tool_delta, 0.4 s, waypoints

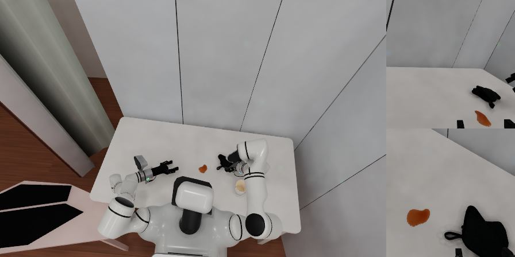R 221 1224 546, -21 85 48, 85 -8 53, 63. L -112 1232 549, 84 30 45, 54 -39 -75, 64. Camera 1326, 0 84 55, 100 0 0

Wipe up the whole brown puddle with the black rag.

R524513540507491491501
